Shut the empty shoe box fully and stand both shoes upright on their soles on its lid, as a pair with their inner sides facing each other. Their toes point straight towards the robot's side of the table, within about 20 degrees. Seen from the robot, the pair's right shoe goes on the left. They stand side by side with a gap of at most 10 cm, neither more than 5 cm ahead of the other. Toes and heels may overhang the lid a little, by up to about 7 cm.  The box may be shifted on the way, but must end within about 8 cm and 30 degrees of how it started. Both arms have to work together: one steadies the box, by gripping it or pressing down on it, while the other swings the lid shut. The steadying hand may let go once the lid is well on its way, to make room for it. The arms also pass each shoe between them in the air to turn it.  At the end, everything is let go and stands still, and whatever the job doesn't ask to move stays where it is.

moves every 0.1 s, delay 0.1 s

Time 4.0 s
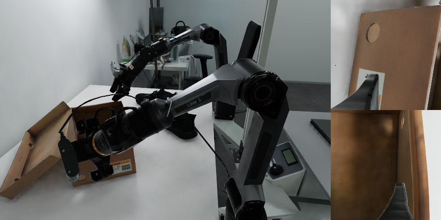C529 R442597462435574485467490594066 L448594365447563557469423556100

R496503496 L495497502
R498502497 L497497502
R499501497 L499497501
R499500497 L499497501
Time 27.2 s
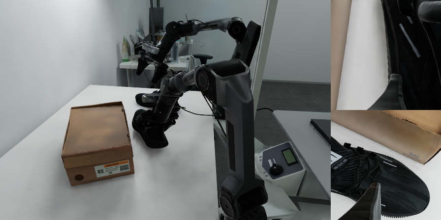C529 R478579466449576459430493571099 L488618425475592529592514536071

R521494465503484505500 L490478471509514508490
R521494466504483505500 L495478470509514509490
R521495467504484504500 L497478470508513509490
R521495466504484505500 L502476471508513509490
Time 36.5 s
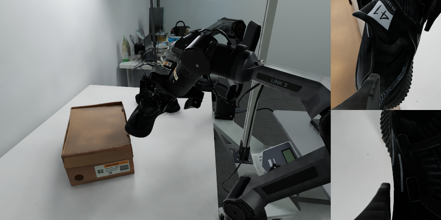C529 R485585418455573449412474540086 L501567390476575561593536494099

R457483514492526504490 L506515501496505495500
R457483514491526504490 L506516502496505495500
R456484513491525505490 L505517502495504495500
R456485512491524505490 L504517502495504495500
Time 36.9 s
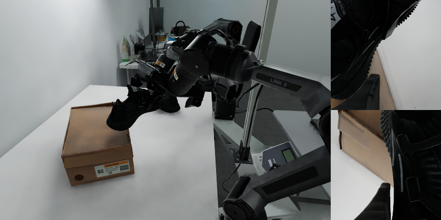C529 R473585423443572460427479565086 L502566392478574563593535493099

R456486512492524505490 L504517502495504495500
R456487512492524505490 L504516502496504496500
R457489512492524505490 L504515502496504496500
R459490511492524505490 L503515503496504496500
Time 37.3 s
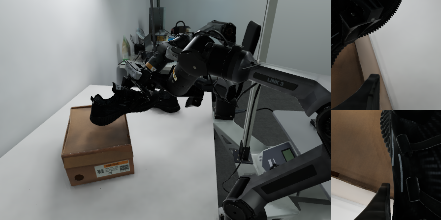C529 R460586427434570473448483584086 L502566393479574564594533492099

R461493512492524504490 L503516503496504496500
R462495512492523504490 L502516503497504496500
R463496513493523504490 L502515503497504496500
R465496513493522503490 L502516502497504496500
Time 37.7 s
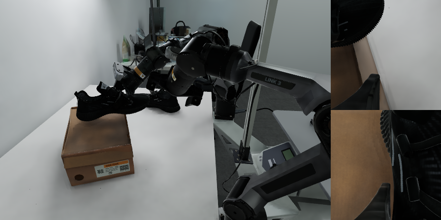C529 R448589431429569489474489596086 L502566394481573566594532492099

R475493509495515503490 L503517501496504496500
R480495508496511503490 L503517500495504496500
R481497508498508504490 L504518499495504496500
R482497508498507504490 L504517499495503496500
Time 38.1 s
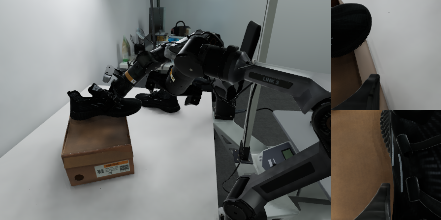C529 R441592434428569498492494600086 L501566395482572567594532491099

R485497506499505504490 L504517499495503496500
R488496504500503504490 L504515499495503497500
R489496504500501504490 L504511498496502498500
R490498503500500503490 L504507498497502499500
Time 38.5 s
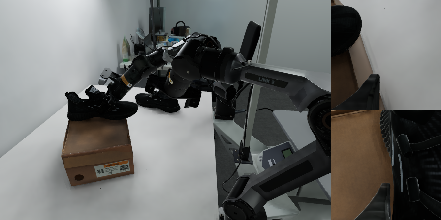C529 R438595435427569502498496600086 L501569395484574565595530489099

R491499503500500503490 L502504498
R491501503 L502502499
R491503503 L501501500
R492503503
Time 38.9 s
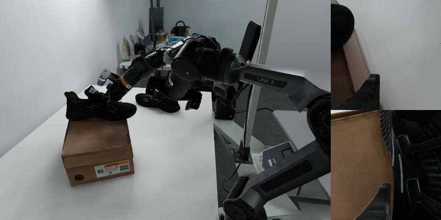C529 R436595435427568502499496600086 L502570395486575564595529488099

R493502503
R494501503
R495501503
R495501503
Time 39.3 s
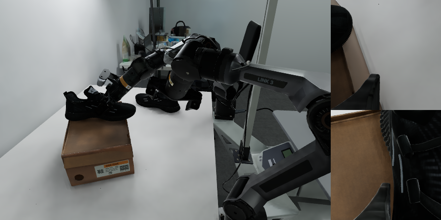C529 R436595435426567502499496600086 L502571395486576564595529487099

R495502503
R496501503
R497501502
R498501502
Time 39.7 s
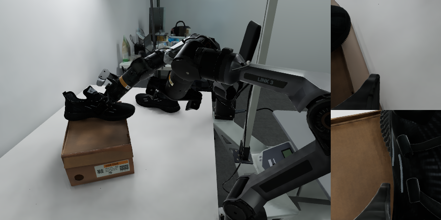C529 R435595435425567501499496600086 L502571395486576564595529487099

R499502502
R500501501
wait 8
R502498501500500500515
R503495501500500500515
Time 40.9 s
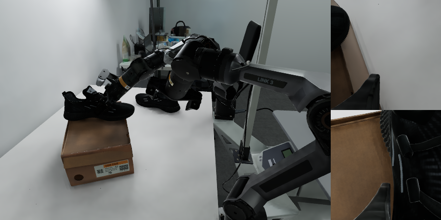C529 R434595435425566501499496600086 L502571395486576564595529487099

R509485500500500500513
R515474497
R526462495
R535452495
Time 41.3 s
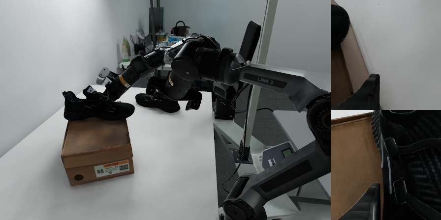C529 R435593437426567503500495600100 L502571395486576564595529487099

R542458500498501499500
R545470505498502497500
R541483507498502496500
R540493513498503495500
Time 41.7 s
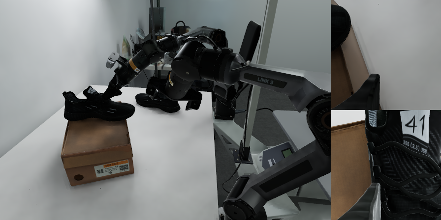C529 R446580440426567505502495600100 L502571395486576564595529487099

R540498517497504494500
R541500522496505494500
R531499514497503496500
R530500517497504496500
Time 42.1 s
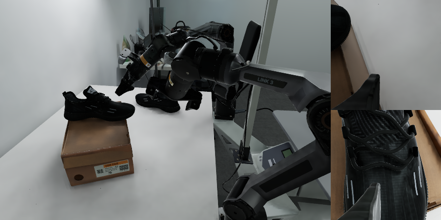C529 R456580447430571507506496600100 L502571395486576564595529487099

R533501520496505495500
R538502525496506494500
R530500518496504496500
R530501519496504496500
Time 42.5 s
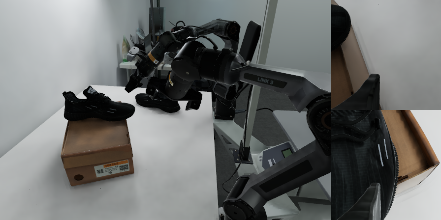C529 R465580455433574510512497599100 L502571395486576564595529487099

R533502521497504495500
R538504525497505494500
R530502517498503495500
R529505518497503495500
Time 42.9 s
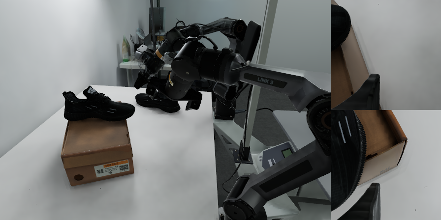C529 R473581464438577513519499598100 L502571395486576564595529487099

R531507521497504495500
R535509526497505494500
R527506518497503496500
R526508518497503496500
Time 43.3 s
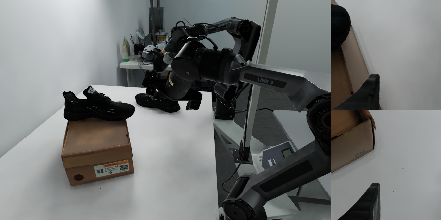C529 R481583473443580515525499597100 L502571395486576564595529487099

R527511521497504495500
R530514526496505494500
R523510517497503496500
R523510517497502496500
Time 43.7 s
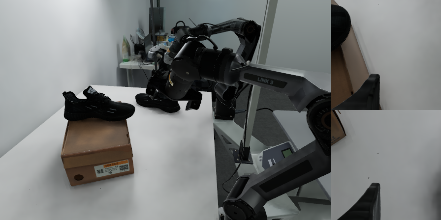C529 R488587482448584518531499595100 L502571395486576564595529487099

R525511520497503496500
R528513525496504495500
R521510516496502497500
R519509513497502497500
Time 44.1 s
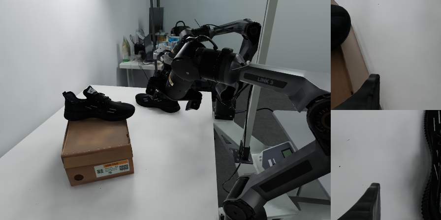C529 R495591492455587519537499593100 L502571395486576564595529487099

R517508512497502498500
R517508512497502498500
R515507509497501498500
R512505506
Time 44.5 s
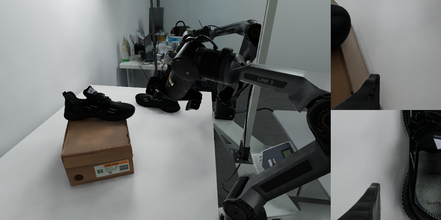C529 R501594499459589520541499591100 L502571395486576564595529487099

R509503503498500500500
R508503501
R507502500498500500500
R506502499
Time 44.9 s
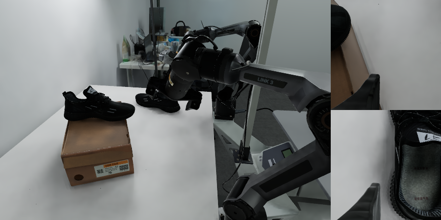C529 R503595502461590520543499590100 L502571395486576564595529487099

R506502499498500500500
R506503499
R506502498
R504502496
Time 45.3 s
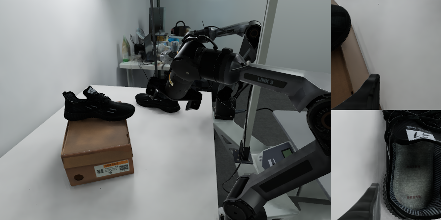C529 R505596505463591520544498590100 L502571395486576564595529487099

R502501494
R501500493
R501499493
R501499493
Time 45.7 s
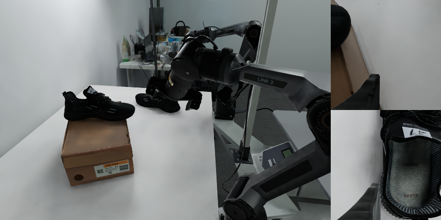C529 R506597505463591520544498590100 L502571395486576564595529487099

R501499493
R500499494
R500500496
R499500498
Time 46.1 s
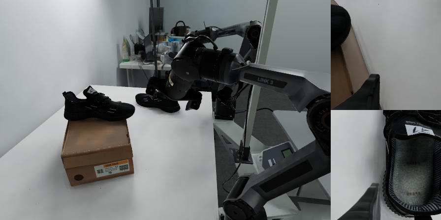C529 R506596504462591519544500590100 L502571395486576564595529487099

R499500498
hold
hold
hold
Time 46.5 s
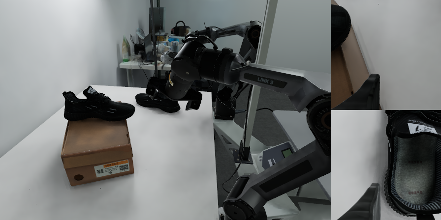C529 R506596504462591518543500590100 L502571395486576564595529487099

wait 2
R499505501499501500500
R499511501
R498525502499502498500
R496537503498502496500
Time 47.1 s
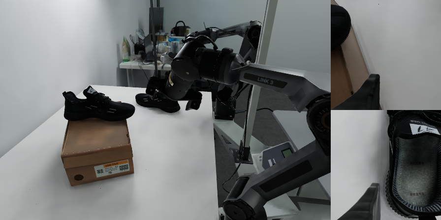C529 R506598503461590518543501590100 L502571395486576564595529487099

R494543505497502495500
R493542506498501496500
R494529505
R495525504
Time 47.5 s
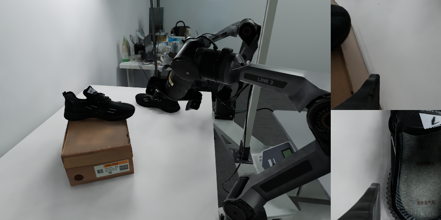C529 R504610504465592516544501590100 L502571395486576564595529487099

R496524504499501498500
R496524504
R498518503
R499516502
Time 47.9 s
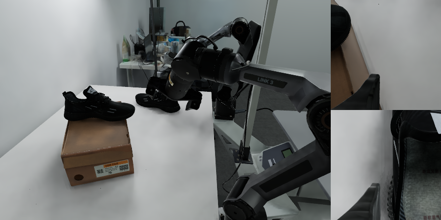C529 R502617505466593516544501590100 L502571395486576564595529487099

R500515502
R501515502
R501514501
R501513501
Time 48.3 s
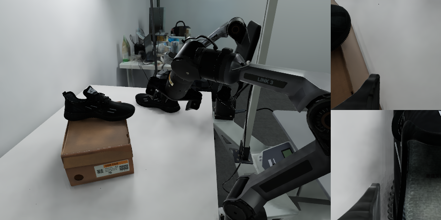C529 R501621505466593516544501590100 L502571395486576564595529487099

R501513501
R502513501
R502511501
R502508501
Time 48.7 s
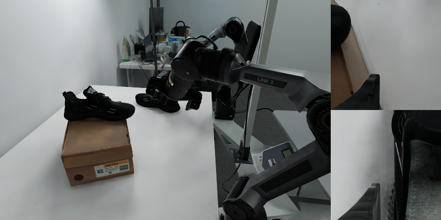C529 R501624506466593516545501589100 L502571395486576564595529487099

R503505501
R503505501
R503505501
R502504500
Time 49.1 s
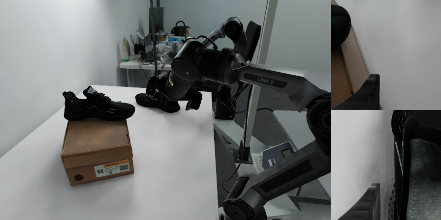C529 R501624506466593516545501589100 L502571395486576564595529487099

R501502500
hold
hold
hold
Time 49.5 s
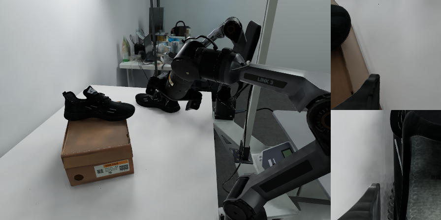C529 R501625506467593516545501589100 L502571395486576564595529487099

R501500501500500499460
R500500500500500499460
R500500500500500499465
R500500500500500499470
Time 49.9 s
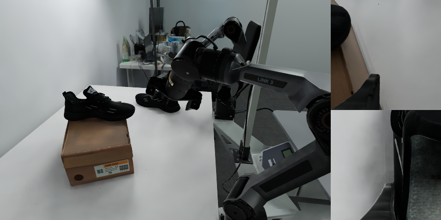C529 R502625506467593516545501589081 L502571395486576564595529487099

R500500500500500499470
R500500500500500499470
R501498500
R501497500
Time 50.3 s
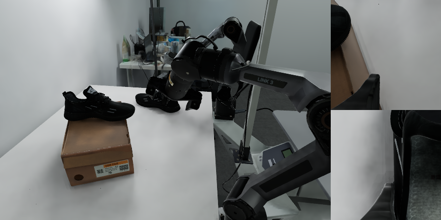C529 R502625506468593516545501589081 L502571395486576564595529487099

R503489499500499501490
R505481497501499502490
R507474494502495504490
R506469493503491507490
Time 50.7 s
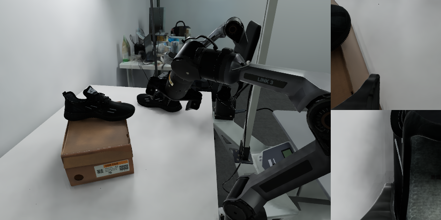C529 R504623505470594515545500590081 L502571395486576564595529487099

R506473490503483508490
R508479487503479508490
R509483485504476508490
R509484483504476508490
